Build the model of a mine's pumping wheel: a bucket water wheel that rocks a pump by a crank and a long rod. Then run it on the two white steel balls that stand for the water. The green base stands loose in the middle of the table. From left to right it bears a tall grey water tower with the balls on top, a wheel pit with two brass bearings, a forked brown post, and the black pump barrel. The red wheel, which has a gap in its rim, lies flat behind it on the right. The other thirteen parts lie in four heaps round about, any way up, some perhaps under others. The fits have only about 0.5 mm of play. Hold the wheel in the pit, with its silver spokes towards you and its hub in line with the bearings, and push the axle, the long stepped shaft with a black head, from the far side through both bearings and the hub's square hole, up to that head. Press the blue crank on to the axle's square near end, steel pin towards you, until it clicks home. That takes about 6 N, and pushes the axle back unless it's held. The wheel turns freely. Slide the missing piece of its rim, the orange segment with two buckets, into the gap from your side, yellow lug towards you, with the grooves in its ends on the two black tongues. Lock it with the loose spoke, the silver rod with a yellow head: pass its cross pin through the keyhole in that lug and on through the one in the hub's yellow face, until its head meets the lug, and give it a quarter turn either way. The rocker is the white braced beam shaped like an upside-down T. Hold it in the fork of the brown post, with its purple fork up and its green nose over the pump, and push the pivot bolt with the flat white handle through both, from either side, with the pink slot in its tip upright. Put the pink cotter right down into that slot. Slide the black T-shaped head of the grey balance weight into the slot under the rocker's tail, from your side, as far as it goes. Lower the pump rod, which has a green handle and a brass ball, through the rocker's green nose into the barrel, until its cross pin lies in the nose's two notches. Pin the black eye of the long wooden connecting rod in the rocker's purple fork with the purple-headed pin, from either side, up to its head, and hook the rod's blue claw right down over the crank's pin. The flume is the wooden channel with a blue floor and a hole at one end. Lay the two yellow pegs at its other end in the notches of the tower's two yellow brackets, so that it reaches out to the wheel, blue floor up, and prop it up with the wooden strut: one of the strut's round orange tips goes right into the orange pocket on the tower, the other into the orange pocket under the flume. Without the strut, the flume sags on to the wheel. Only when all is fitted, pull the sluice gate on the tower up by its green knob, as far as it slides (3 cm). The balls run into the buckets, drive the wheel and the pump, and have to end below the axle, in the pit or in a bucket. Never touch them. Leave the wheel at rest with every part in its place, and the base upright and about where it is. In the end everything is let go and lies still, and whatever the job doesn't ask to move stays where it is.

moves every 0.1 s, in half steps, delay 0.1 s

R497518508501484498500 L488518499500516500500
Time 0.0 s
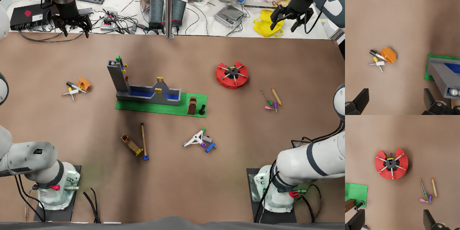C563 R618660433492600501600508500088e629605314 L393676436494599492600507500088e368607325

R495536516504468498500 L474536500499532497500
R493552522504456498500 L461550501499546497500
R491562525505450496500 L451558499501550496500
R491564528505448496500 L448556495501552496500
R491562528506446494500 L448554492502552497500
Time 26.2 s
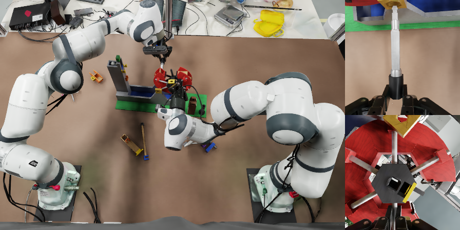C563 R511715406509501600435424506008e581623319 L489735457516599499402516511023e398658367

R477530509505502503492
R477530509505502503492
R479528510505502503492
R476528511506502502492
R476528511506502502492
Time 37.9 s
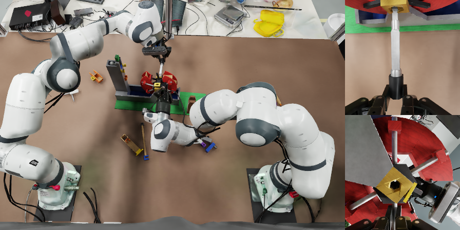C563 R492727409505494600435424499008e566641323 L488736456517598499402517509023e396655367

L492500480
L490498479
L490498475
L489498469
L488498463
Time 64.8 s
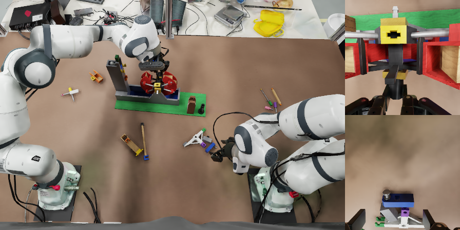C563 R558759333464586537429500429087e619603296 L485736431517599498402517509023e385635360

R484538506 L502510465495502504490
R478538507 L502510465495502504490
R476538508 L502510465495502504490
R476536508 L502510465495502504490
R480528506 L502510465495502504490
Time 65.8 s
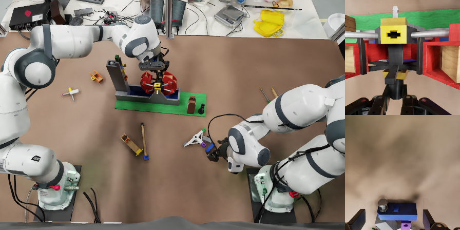C563 R556768335464586537429501429087e609606307 L485736431517599498402517509023e385635360

R486518507 L502510465495502504490
R487516506 L502510465495502504490
R489512505 L502510465495502504490
R491508503 L502510465495502504490
R491504503 L502510465495502504490
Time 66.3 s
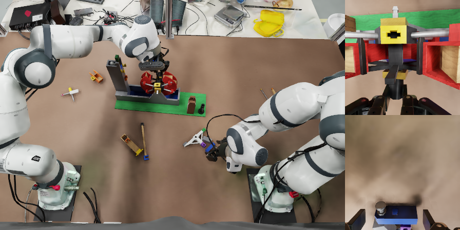C563 R555770336464586537429501429087e607607310 L485736431517599498402517509023e385635360

R492504502 L502510465495502504490
R492504502 L502510465495502504490
R493504503 L502510465495502504490
R496504502 L502510465495502504490
L502510465495502504490
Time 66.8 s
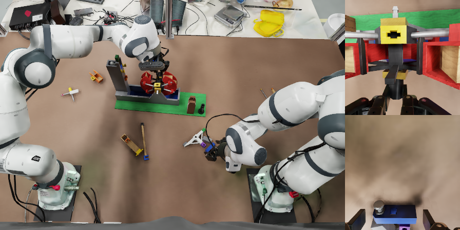C563 R554770336464586536429500429087e606608311 L485736431517599498402517509023e385635360

L502510465495502504490
L502510465495502504490
L502510465495502504490
L502510465495502504490
L502510465495502504490
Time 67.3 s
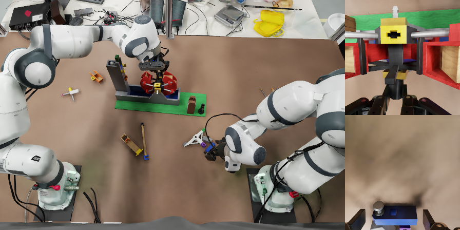C563 R554771337464586536429500430087e606608312 L485736431517599498402517509023e385635360

R501498496 L502510465495502504490
R501498496 L502510465495502504490
R499496497 L502510465495502504490
L502510465495502504490
L502510465495502504490
L502510465495502504490
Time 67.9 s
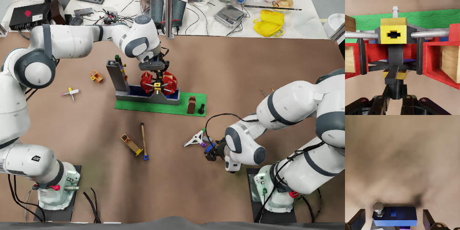C563 R554771336464586535429500429087e606608312 L485736431517599498402517509023e385635360

L502510465495502504490
R499496502 L500510467495502504490
R501496503 L500510467495502504490
R501496503 L502510465495502504490
L502510465495502504490
R502496501502500501460 L502510465495502504490
R502496501502500501460 L502510465495502504490
R502496501502500501460 L502510465495502504490
R502496501502500501460 L502510465495502504490
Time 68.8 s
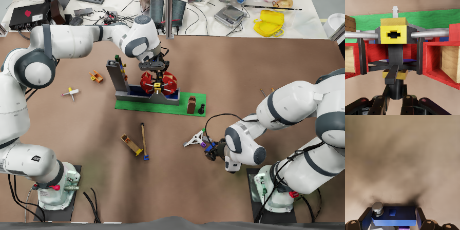C563 R554771336464586535429500429067e606608312 L485736431517599498402517509023e385635360

R503492499502500501460 L500510467495502504490
R503492499502500501460 L502510465495502504490
R503492499502500501460 L502510465495502504490
R504492501 L502510465495502504490
R504492501 L502510465495502504490
R504492501 L502510465495502504490
R504494501 L502510465495502504490
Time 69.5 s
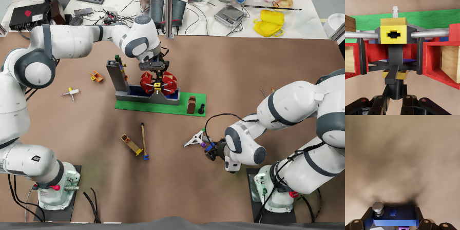C563 R553770336464586535429500429064e606608311 L485736431517599498402517509023e385635360

R504496501 L500510467495502504490
R504498501 L502510465495502504490
L500510467495502504490
L502510465495502504490
L502510465495502504490
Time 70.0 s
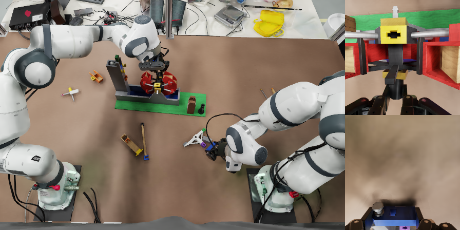C563 R554769336464586536430500429064e607607310 L485736431517599498402517509023e385635360

L502510465495502504490
L500510467495502504490
L500510467495502504490
R498488499 L502510465495502504490
R498474499 L502510465495502504490
R498450499 L500510467495502504490
R497430501 L500510467495502504490
R490408508500504500490 L500510467495502504490
R485396516503506499490 L500510467495502504490
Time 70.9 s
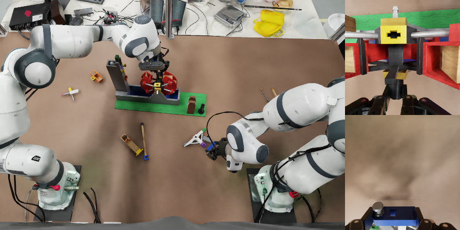C563 R554764335464587534429499429064e611606305 L485736431517599498402517509023e385635360

R464412533502514497490 L500510467495502504490
R445434547502520497490 L500510467495502504490
R432458556500522493490 L500510467495502504490
R445482543497516493490 L500510467495502504490
R435488544494516494490 L500510467495502504490
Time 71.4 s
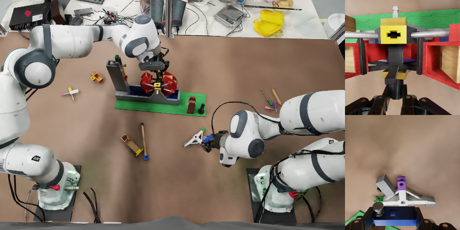C563 R546750342470587540422501438064e619603294 L485736431517599498402517509023e385635360

R425488544494520494490 L500510467495502504490
R414488551496522492490 L500510467495502504490
R425498541496516492490 L502510465495502504490
R423504538493518493490 L500510467495502504490
R417510539489520491490 L500510467495502504490
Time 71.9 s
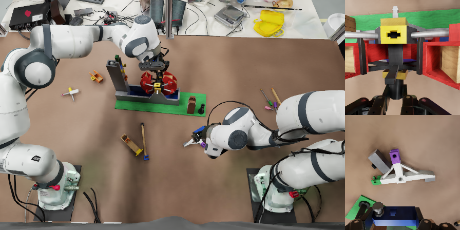C563 R536744351477587544414503449064e618604295 L485736431517599498402517509023e385635360

R408510542491522489490 L502510465495502504490
R416514533491518489490 L500510467495502504490
R412518531489518491490 L500510467495502504490
R413518534488520490490 L500510467495502504490
R406516541489524488490 L500510467495502504490
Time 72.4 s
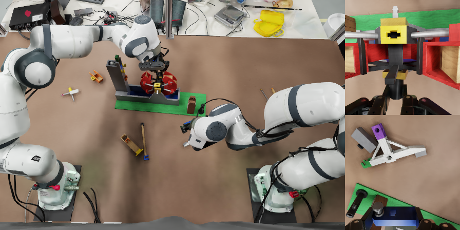C563 R524740359486587547408505462064e613605302 L485736431517599498402517509023e385635360

R418518534491518489490 L500510467495502504490
R413520534491520489490 L500510467495502504490
R413522534491522489490 L500510467495502504490
R407520539491526489490 L500510467495502504490
R418524530489522491490 L500510467495502504490
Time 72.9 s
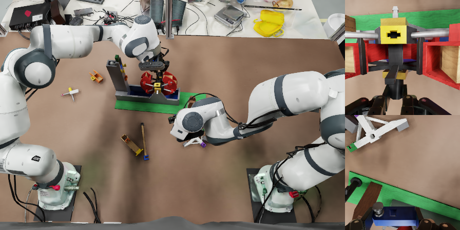C563 R512735368495587549404509474064e606608311 L485736431517599498402517509023e385635360

R415528530489524491490 L500510467495502504490
R416530533491526489490 L500510467495502504490
R411526540492530490490 L500510467495502504490
R421532532491526492490 L500510467495502504490
R420534534492526490490 L500510467495502504490
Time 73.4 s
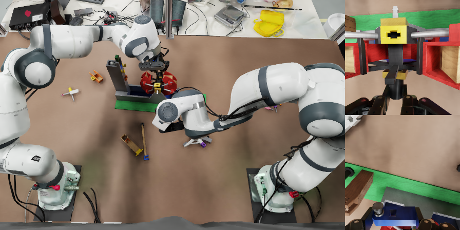C563 R498731376504586551401511487064e597614320 L485736431517599498402517509023e385635360

R421536536492528490490 L500510467495502504490
R423536538493528488490 L500510467495502504490
R425542537492526490490 L500510467495502504490
R436550535491524489490 L500510467495502504490
R450556529491520489490 L500510467495502504490
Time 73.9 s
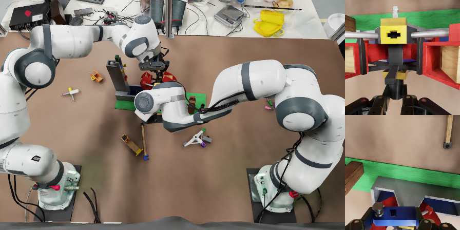C563 R486727384512585552401513501064e587623327 L485736431517599498402517509023e385635360

R468562527489514491490 L500510467495502504490
R481566521489510491490 L500510467495502504490
R493564517491506492490 L500510467495502504490
R498560511492504490490 L500510467495502504490
R500556507492504490490 L500510467495502504490
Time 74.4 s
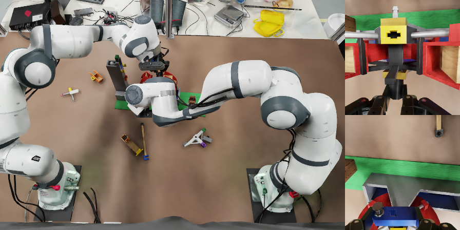C563 R482728390515585550401513507064e581629331 L485736431517599498402517509023e385635360

R499556509492502490490 L500510467495502504490
R499558512492502490490 L500510467495502504490
R498560513492502490490 L500510467495502504490
R498560511492500490490 L500510467495502504490
R498560506492500490490 L500510467495502504490
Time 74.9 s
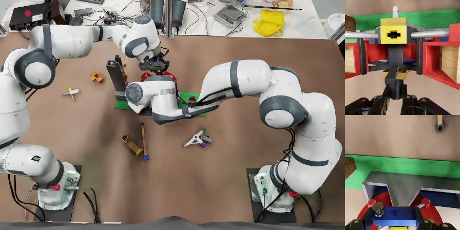C563 R482729392516585550401513509064e580630331 L485736431517599498402517509023e385635360

R496558502492498490490 L500510467495502504490
R497554501492498490490 L500510467495502504490
R496554499492498490490 L500510467495502504490
R496552499492498490490 L500510467495502504490
R497550501491500492490 L500510467495502504490
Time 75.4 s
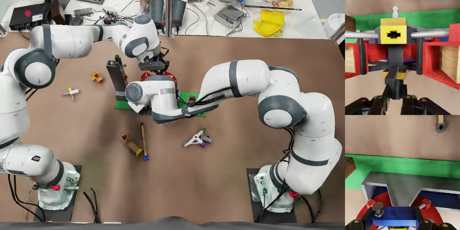C563 R482730393516585550401514508064e580631332 L485736431517599498402517509023e385635360

R497544498493500493490 L500510467495502504490
R499532494493500496490 L500510467495502504490
R502516494 L500510467495502504490
R502502494 L500510467495502504490
R505492496 L500510467495502504490
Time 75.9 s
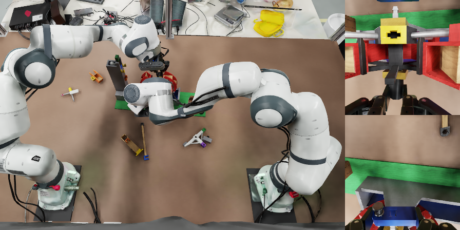C563 R481737393519586547402518507064e577636334 L485736431517599498402517509023e385635360

R505490496 L500510467495502504490
R507492497 L500510467495502504490
R507494497 L500510467495502504490
R507494497 L500510467495502504490
R507494497 L500510467495502504490
R507494497 L500510467495502504490
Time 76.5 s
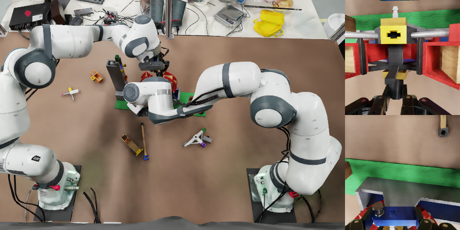C563 R481737393519587546402517508064e577636334 L485736431517599498402517509023e385635360

R507496497 L500510467495502504490
R507498497 L500510467495502504490
R507500497 L500510467495502504490
R506502499 L500510467495502504490
R504502501 L500510467495502504490
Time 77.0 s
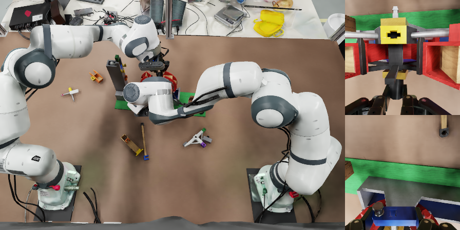C563 R481736393519586547402518507064e577635334 L485736431517599498402517509023e385635360

L500510467495502504490
L500510467495502504490
L500510467495502504490
L500510467495502504490
L500510467495502504490
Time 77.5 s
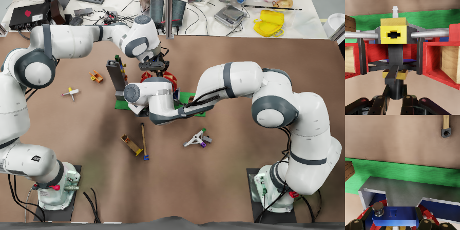C563 R482736393519586547402518507064e577635334 L485736431517599498402517509023e385635360

L500510467495502504490
L500510467495502504490
R496502499 L500510467495502504490
R496502499 L500510467495502504490
R496502502 L500510467495502504490
R498502506502502501490 L500510467495502504490
R498502511 L500510467495502504490
R498502513 L500510467495502504490
R497502515 L500510467495502504490
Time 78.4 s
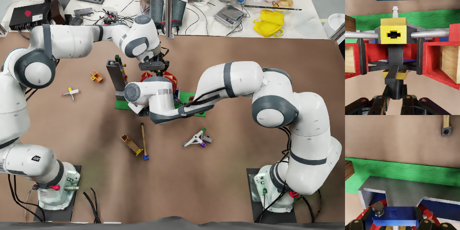C563 R482736393519586547402518508064e577635334 L485736431517599498402517509023e385635360

R496502517 L500510467495502504490
R493502514 L500510467495502504490
R492502512 L500510467495502504490
R492502509 L500510467495502504490
R490502508 L500510467495502504490
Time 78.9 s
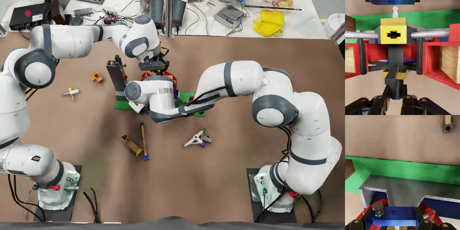C563 R483736395519586547402518508064e578635334 L485736431517599498402517509023e385635360

R490502508 L500510467495502504490
R490502508 L500510467495502504490
R490502508 L500510467495502504490
R490502508 L500510467495502504490
R491504506 L500510467495502504490
R492506504 L500510467495502504490
R493508503 L500510467495502504490
R494506501 L500510467495502504490
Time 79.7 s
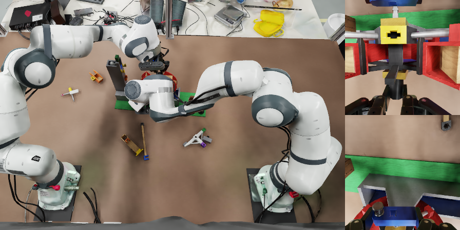C563 R482736395519586547402517509064e577635334 L485736431517599498402517509023e385635360

R497504501 L500510467495502504490
L500510467495502504490
L500510467495502504490
R502496501 L500510467495502504490
R502496501 L500510467495502504490
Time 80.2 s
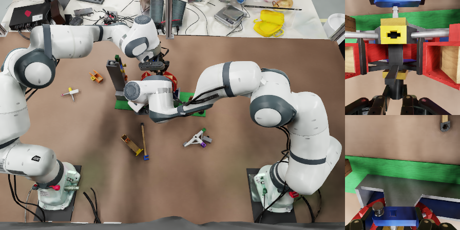C563 R481737395519586547402517508064e577636335 L485736431517599498402517509023e385635360

R502496501 L500510467495502504490
R503498499 L500510467495502504490
R503498499 L500510467495502504490
R503498499 L500510467495502504490
R503498499 L500510467495502504490
R503498499 L500510467495502504490
L500510467495502504490
L500510467495502504490
L500510467495502504490
R503500499 L500510467495502504490
R503502499 L500510467495502504490
R503502499 L500510467495502504490
R503502499 L500510467495502504490
L500510467495502504490
L500510467495502504490
L500510467495502504490
L500510467495502504490
L500510467495502504490
L500510467495502504490
R503504499 L500510467495502504490
L500510467495502504490
L500510467495502504490
L500510467495502504490
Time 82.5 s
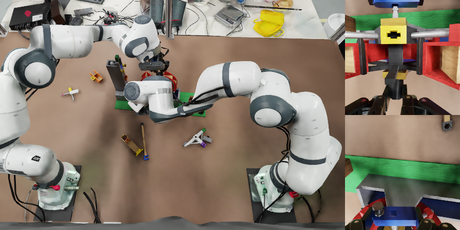C563 R482737395520586547402518508064e577636335 L485736431517599498402517509023e385635360

R499500502 L500510467495502504490
R499500504 L500510467495502504490
R498500506 L500510467495502504490
R498500506 L500510467495502504490
R497498508 L500510467495502504490
R497498508 L500510467495502504490
R496498509 L500510467495502504490
R496496509 L500510467495502504490
R497496512 L500510467495502504490
R497496515 L500510467495502504490
R498496518 L500510467495502504490
R497494522500500500490 L500510467495502504490
R498494525 L500510467495502504490
R498494528 L500510467495502504490
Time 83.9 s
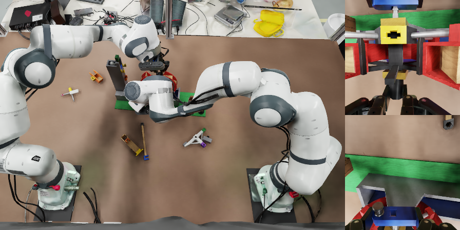C563 R482737396520586547402518508064e577636335 L485736431517599498402517509023e385635360

R499494531 L500510467495502504490
R500496533 L500510467495502504490
R502496537 L500510467495502504490
R502496540 L500510467495502504490
R504496538 L500510467495502504490
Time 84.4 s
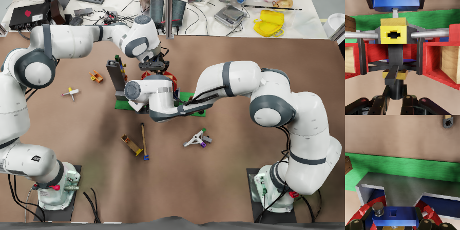C563 R482737397519586547402518508064e577636335 L485736431517599498402517509023e385635360

R505494539503502499490 L500510467495502504490
R507492540 L500510467495502504490
R507492540 L500510467495502504490
R507490536 L500510467495502504490
R508490539504502498490 L500510467495502504490
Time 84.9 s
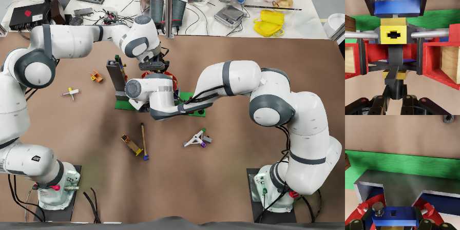C563 R482737399519586548402517508064e577637335 L485736431517599498402517508023e385635360

R508490539 L500510467495502504490
R509490537 L500510467495502504490
R509490537 L500510467495502504490
R507490536 L500510467495502504490
R507490536 L500510467495502504490
R507490536 L500510467495502504490
R507490536 L500510467495502504490
R507490536 L500510467495502504490
R510488540 L500510467495502504490
R510488543505502496490 L500510467495502504490
R511488545507502497490 L500510467495502504490
R511486548508502496490 L500510467495502504490
R511486545507502497490 L500510467495502504490
R510486540505504496490 L500510467495502504490
R509486537504504498490 L500510467495502504490
R509486537504504498490 L500510467495502504490
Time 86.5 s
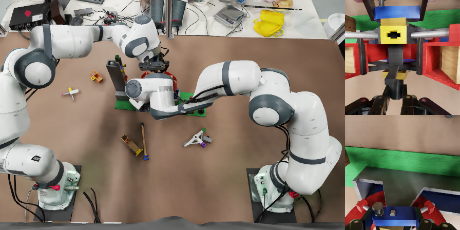C563 R482737401519585549402517507064e577637336 L486736431517599498402517508023e385635360

R509486537504504498490 L500510467495502504490
R509486537504504498490 L500510467495502504490
R509486537504504498490 L500510467495502504490
R509486537504504498490 L500510467495502504490
R507488529 L500510467495502504490
R506490523504502498490 L500510467495502504490
R505492518 L500510467495502504490
R504492512501502498490 L500510467495502504490
R503494507 L500510467495502504490
R502496501 L500510467495502504490
R500496500501500498490 L500510467495502504490
R500496500501500498523 L500510467495502504490
R502496501501500498523 L500510467495502504490
R502496501501500498523 L500510467495502504490
R501496498500500500517 L500510467495502504490
R502498497 L500510467495502504490
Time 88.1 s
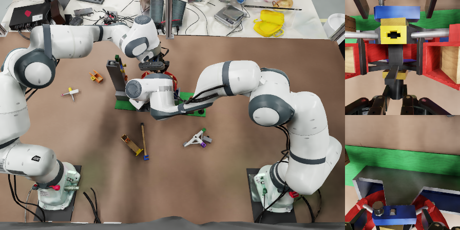C563 R482737401519585550402518507085e577637336 L486736431517599498402517508023e385635360

R502498497 L500510467495502504490
L500510467495502504490
L500510467495502504490
L500510467495502504490
L500510467495502504490
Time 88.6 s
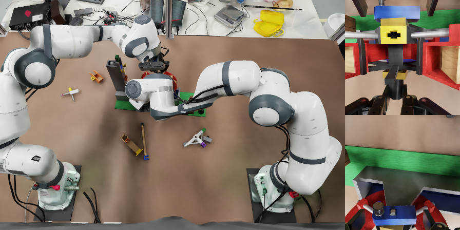C563 R482737401519585550402518507088e577637336 L486736431517599498402517508023e385635360

L500510467495502504490
L500510467495502504490
L500510467495502504490
L500510467495502504490
L500510467495502504490
L500510467495502504490
L500510467495502504490
L500510467495502504490
L500510467495502504490
L500510467495502504490
L501506484498500503490
L502500501500500500490
R498494496 L502500501500500500526
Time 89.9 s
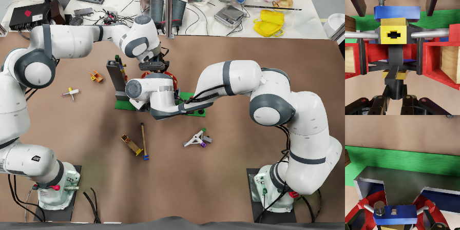C563 R482736401519585550402518507088e577637336 L486736431517599498402517508023e385635360

R497490493 L502500501500500500526
R495482489 L502500501500500500526
R494476484 L497502505502500501517
R493472481 L491498511
R494472480 L487492513
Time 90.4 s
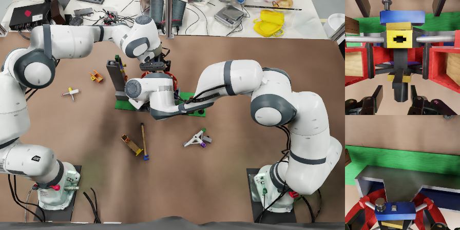C563 R482734400518585550402517507088e577636335 L487735430518598497402518508049e385635360

R493464474 L485482512
R492458468 L486472510
R502442461493506503500 L487464508
R513430456490508508500 L487460508
R516444465491508506500 L490468508
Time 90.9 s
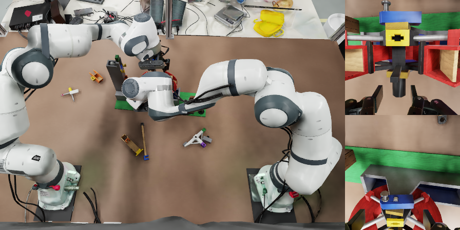C563 R480726396518585550402516508088e579632333 L486732430517598497402517508049e384634359

R537446469487510513500 L490466508
R555450471482514517500 L489462509
R565450474478516522500 L489456509
R573446474478518526500 L484458521499490502500
R578446470476518530500 L480462530498480503500
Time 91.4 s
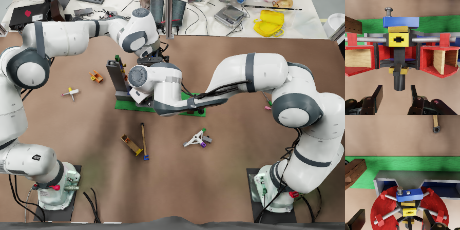C563 R487715391514590542401509514088e588623329 L484726430517599498402517507049e383631357

R570456470479516525500 L480470534495476504500
R574462467478516526462 L480484542495468504500
R578468465475518527462 L480496549495460504500
R559476472479514525463 L485504545497466505500
R567480475479516525479 L486508546497464505500
